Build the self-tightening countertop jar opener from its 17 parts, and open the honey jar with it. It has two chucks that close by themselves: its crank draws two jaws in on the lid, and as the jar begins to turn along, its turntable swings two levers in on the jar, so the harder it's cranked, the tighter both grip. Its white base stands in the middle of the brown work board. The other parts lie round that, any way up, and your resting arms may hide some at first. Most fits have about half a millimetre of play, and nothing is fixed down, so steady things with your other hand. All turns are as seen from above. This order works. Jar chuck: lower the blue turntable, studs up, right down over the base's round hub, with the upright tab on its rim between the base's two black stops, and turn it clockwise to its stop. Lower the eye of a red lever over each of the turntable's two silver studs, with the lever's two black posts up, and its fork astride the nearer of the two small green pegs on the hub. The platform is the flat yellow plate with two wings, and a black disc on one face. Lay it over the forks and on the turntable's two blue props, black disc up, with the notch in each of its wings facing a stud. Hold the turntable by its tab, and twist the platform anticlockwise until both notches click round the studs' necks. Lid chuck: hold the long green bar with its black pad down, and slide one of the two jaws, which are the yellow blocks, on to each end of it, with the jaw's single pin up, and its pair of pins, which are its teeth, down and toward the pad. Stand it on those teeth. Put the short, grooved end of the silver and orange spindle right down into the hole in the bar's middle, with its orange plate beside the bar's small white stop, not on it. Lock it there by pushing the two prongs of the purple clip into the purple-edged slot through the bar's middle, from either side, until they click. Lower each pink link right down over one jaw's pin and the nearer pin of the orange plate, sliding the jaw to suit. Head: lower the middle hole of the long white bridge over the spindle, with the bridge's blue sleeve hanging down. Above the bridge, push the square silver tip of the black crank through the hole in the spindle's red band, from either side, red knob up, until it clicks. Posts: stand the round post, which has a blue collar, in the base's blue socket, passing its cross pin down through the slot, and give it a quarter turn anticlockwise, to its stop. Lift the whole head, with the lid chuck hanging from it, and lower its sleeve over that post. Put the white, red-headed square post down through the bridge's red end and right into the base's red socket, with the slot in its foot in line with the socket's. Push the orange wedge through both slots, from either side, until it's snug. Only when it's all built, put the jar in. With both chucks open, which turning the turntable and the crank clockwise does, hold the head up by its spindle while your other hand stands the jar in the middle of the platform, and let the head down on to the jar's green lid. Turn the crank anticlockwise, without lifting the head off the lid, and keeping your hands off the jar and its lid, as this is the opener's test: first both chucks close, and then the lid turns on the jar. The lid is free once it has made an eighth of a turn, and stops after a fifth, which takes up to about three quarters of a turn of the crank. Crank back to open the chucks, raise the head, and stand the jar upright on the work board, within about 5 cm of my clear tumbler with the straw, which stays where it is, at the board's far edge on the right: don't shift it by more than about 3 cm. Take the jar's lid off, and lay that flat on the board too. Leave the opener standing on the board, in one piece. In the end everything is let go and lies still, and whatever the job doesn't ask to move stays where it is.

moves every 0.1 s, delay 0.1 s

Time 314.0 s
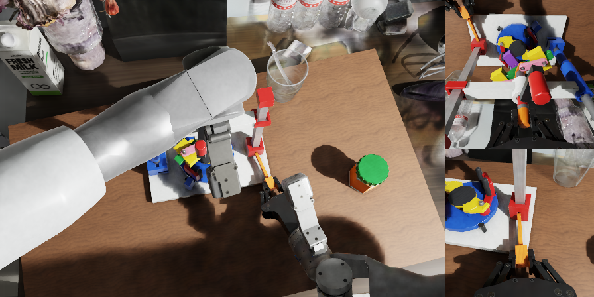C572 R521739313467550580593500538016e616671255 L489687328491596526404499473016e440595258

R495501500500509500490e486519491
R496502499500509500490
R496502500500508500490
R496500502500506500490
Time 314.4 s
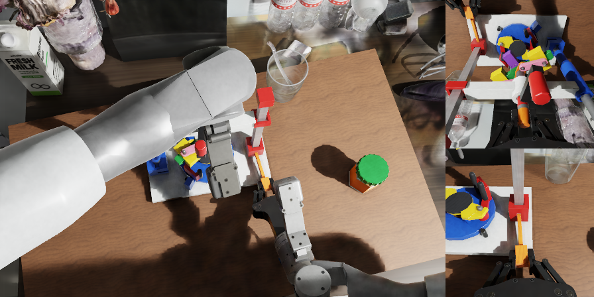C572 R519738313478550584597500526016e610679253 L489687328491596526404499473016e440595258

R496499503500506500490
R497499503500505500490e490513487
R497500504e494511485
R499501503
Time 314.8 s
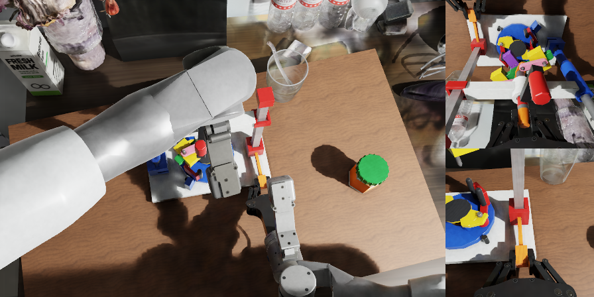C572 R518738314484549585598500519016e606683251 L489687328491596526404499473016e440595258

R499501504
R500500505
R499500506e499504492
R499499508e498505490
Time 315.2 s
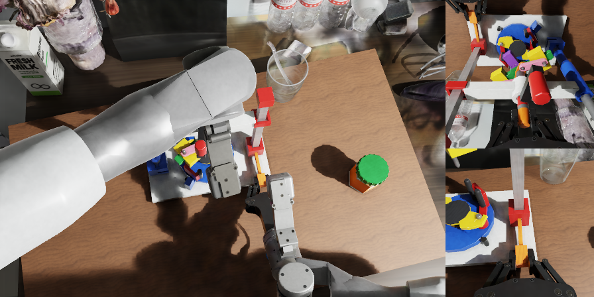C572 R517738316484550585598500518016e605684249 L489687328491596526404499473016e440595258

R499501504
R499501505
R499501506
R499500505
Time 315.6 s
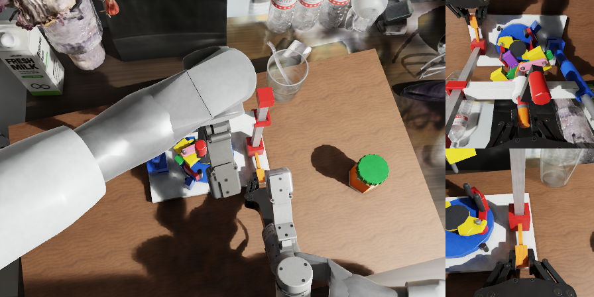C572 R517738318484550585598500518016e604686247 L489687328491596526404499473016e440595258

R499499506e498504492
R499500507e497505490
R499501504
R499501504
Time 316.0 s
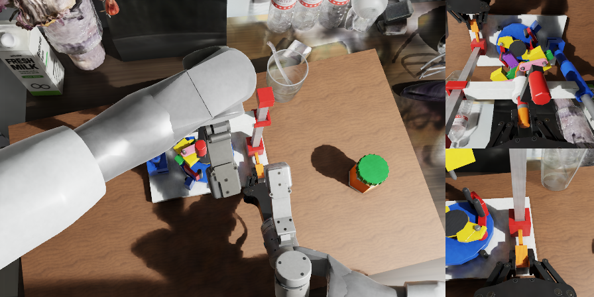C572 R517738320484550585598500518016e603687245 L489687328491596526404499473016e440595258

R499500505
R499500506
R499500506e497504494
R499501506e496504493
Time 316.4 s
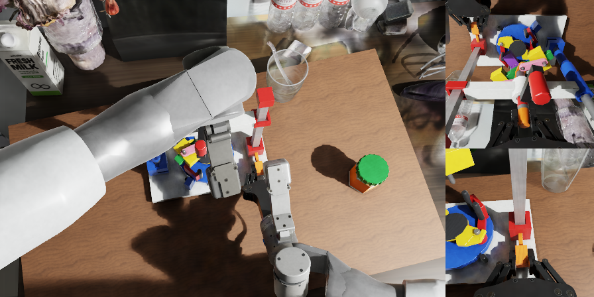C572 R516738322484550585598500518016e603687245 L489687328491596526404499473016e440595258

R499501505
R499501505
R500500500
hold
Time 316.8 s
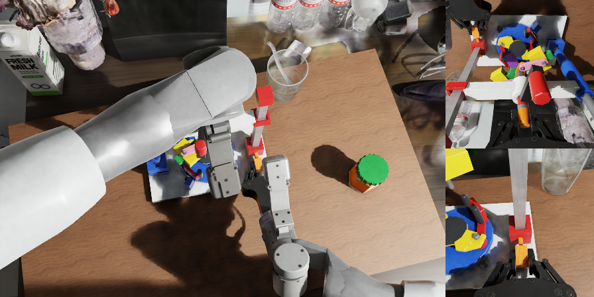C572 R516738323484550585598500518016e602688243 L489687328491596526404499473016e440595258

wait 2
R500500500500500500514
R500500500500500500508
R500500500500500500506
hold
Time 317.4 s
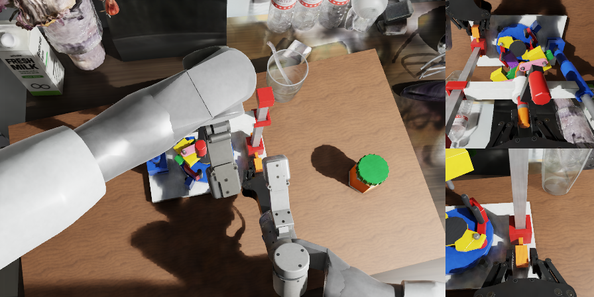C572 R516738323484550585598500518024e602688243 L489687328491596526404499473016e440595258

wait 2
R501496493
R502492486
R509487475502502500540
R517484468504504500540e512499469
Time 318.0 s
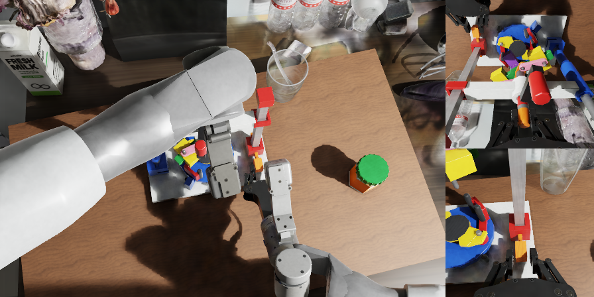C572 R517735320485549586599500517029e604687241 L489687328491596526404499473016e440595258

R536489465505505500534e524491459
R556494466506507500515
R566497471506507499505
R566499475505505499500e537463469
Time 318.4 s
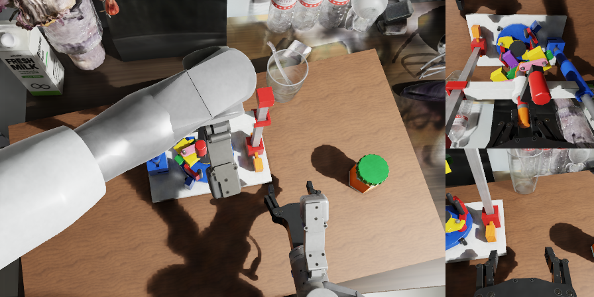C572 R534729308492540591600500509068e615682229 L489687328491596526404499473016e440595258

R568500481506505499500e532462470
R571502483505507499500
R559504494506507499500
R548506505507507499500e505490487
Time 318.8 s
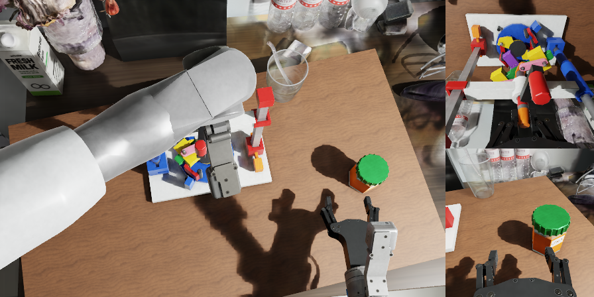C572 R561729302499531595600501500068e627668221 L489687328491596526404499473016e440595258

R528507514505505499500e497503487
R513507517502503499500
R503503512
R501499505
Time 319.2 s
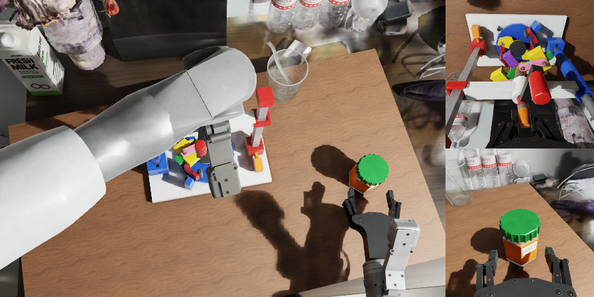C572 R571731307505526596600500495068e628667218 L489687328491596526404499473016e440595258

hold
hold
R501502508501501500500
R501503514502502500500
R501502514
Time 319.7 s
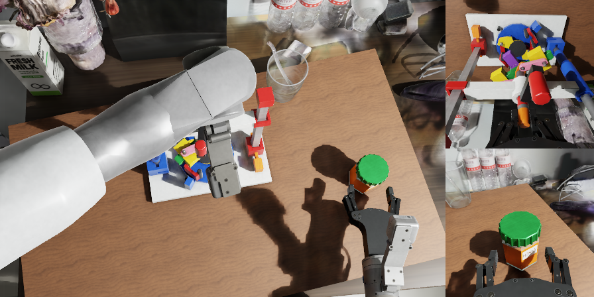C572 R571731310506525597600500494068e627669219 L489687328491596526404499473016e440595258

R501502511
R501502510e495506494
R501501509e494506493
R503502506
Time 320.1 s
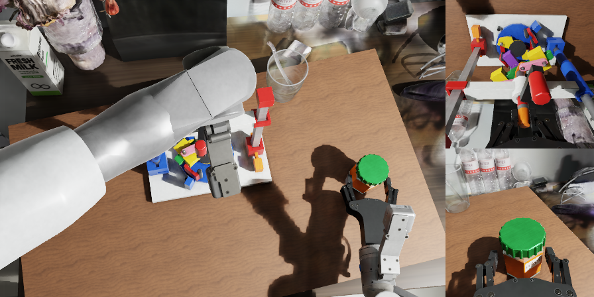C572 R570732314506524597600500494068e625671219 L489687328491596526404499473016e440595258

R502502504
R501501505
R501501506
R501501506
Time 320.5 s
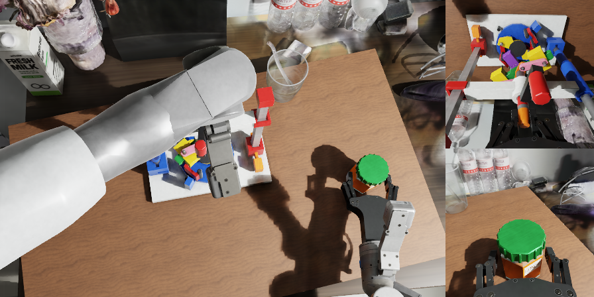C572 R571733316507524597600500493068e624672218 L489687328491596526404499473016e440595258

R501501504500501500473
R500500502500501500473
R501500501500500500482
R501500501500500500488
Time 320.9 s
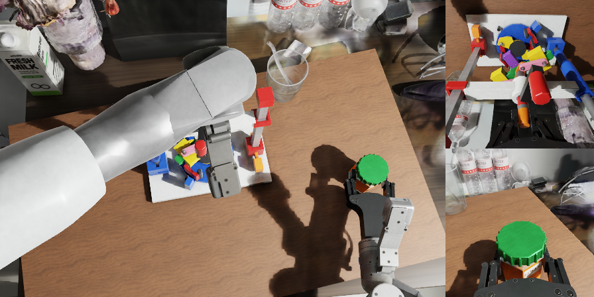C572 R571733317507524597600500493054e624673218 L489687328491596526404499473016e440595258

R501500501500500500488
R501500500500500500488
R501500500
R500500501
R500500500
hold
L500498500
L500496500
L500492500
L500489501
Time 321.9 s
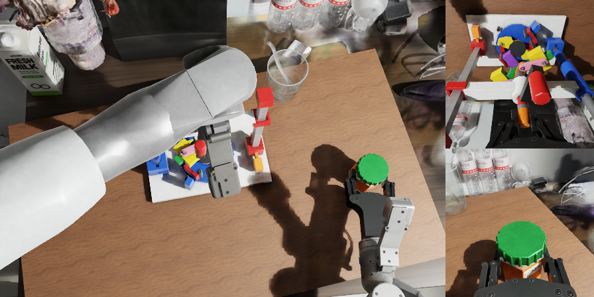C572 R571733317507524597600500493054e624673218 L488687328491596526404498473016e440595258

L500484501
L500481501
L500479502
L500480502
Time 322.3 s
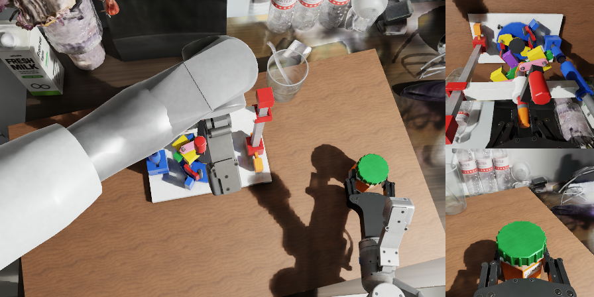C572 R571733317507524597600500493054e624673218 L489681328491596525404498473016e440592257

L500483502e505488493
L500487502e506488493
L499492502
L499497501
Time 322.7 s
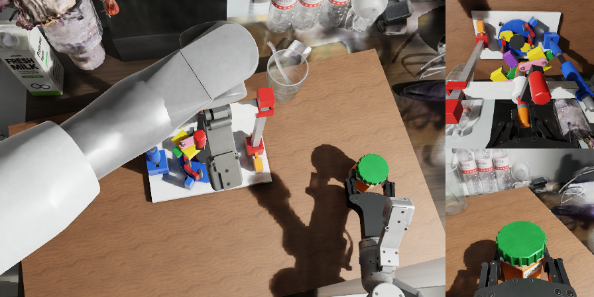C572 R571733317507524597600500493054e624673218 L489675328491596525404498473016e441589255

hold
hold
R500492500
R500485500
R492474500501495501490
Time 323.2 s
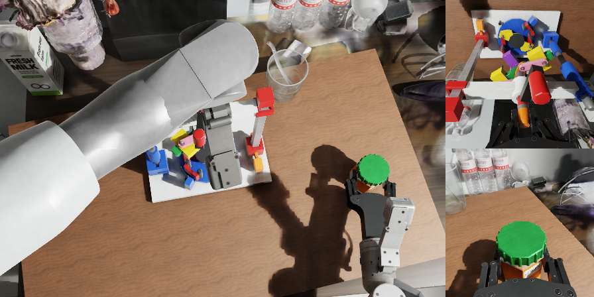C572 R571732317507525597600500493054e625671219 L489675328491596526404498473016e441588254

R484468498501490501490
R465472492500483500490
R448478487500478500490
R441485484500478501490e503495500
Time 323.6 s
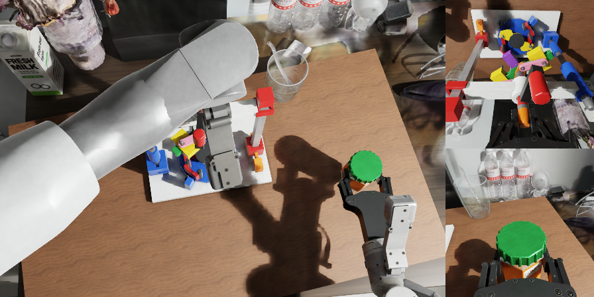C572 R561722314489525596599499511054e630664222 L488675328491596526404498473016e441588254

R441488485500480501490e498502497
R442490487499481501490
R440490488500480501490
R439490492501480501490
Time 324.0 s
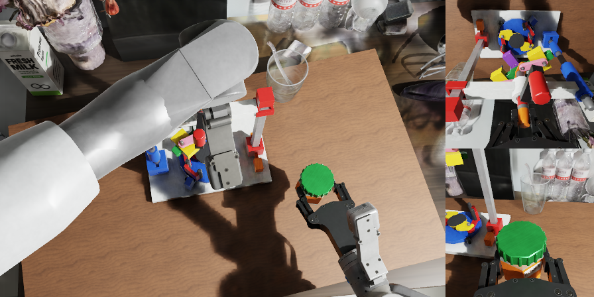C572 R538719307461527588591499541054e630664223 L488675328491596526404498473016e441588254

R438491494500480501490
R447490502501482502490
R457491508501485502490e487518509
R472494513501492501490e487517506
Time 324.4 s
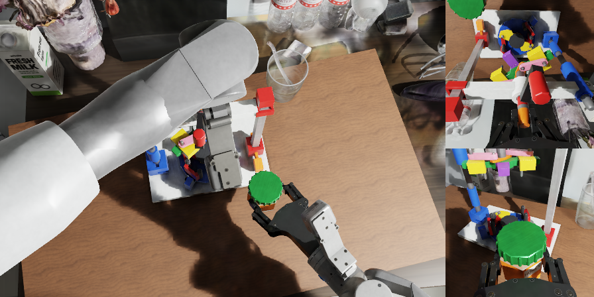C572 R515717303438527573576500565054e626670227 L488675328491596526404498473016e441588254

R483493517501497501490
R491494511
R497494505
R498496502
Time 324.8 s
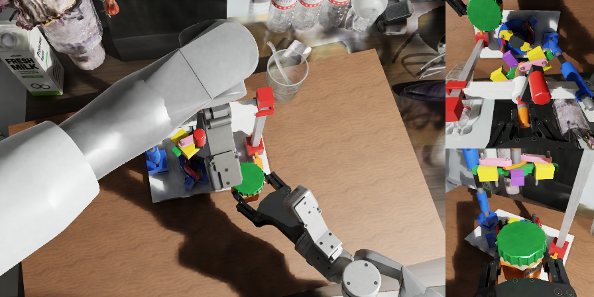C572 R509717307434527570572500569054e623674229 L488675328491596526404498473016e441588254

R498496502
R498496502
R498496501
R499497501
R499497501
R499498500
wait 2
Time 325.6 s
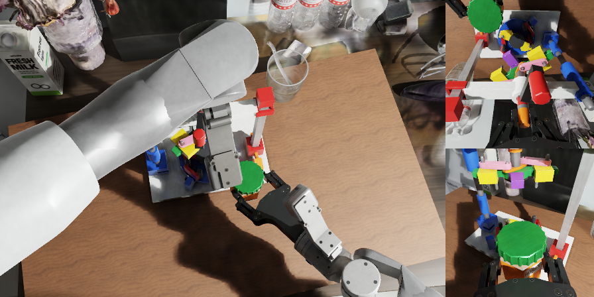C572 R509716307434526570573500569054e623674229 L488675328491596526404498473016e441588254

hold
R496499504
R492499508
R487499515
R483500519
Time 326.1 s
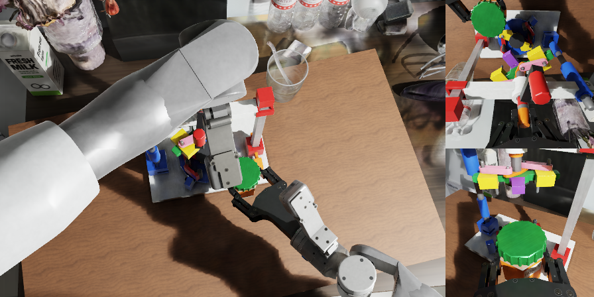C572 R506715310433526570572500569054e620676230 L488675328491596526404498473016e441588254

R478499524
R476500526
R481499522
R485500519
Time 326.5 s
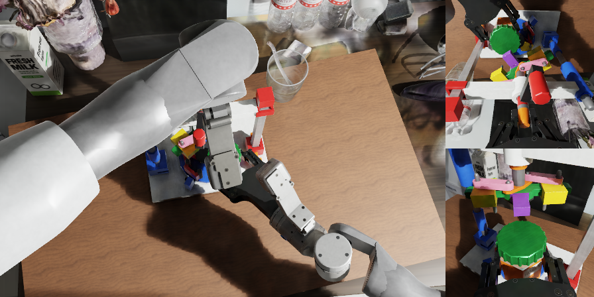C572 R497715318434526570572500569054e612684235 L488675328491596526404498473016e441588254

R486502516e482512507
R487501514e483511505
R491500513
R496500509
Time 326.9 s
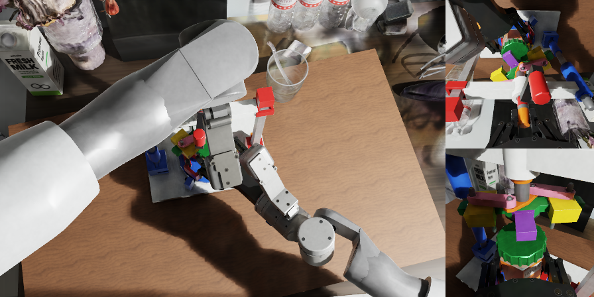C572 R491715324433526570572500569054e606688237 L488675328491596526404498473016e441588254

R496503507
R496506506
R496506505
R496506504
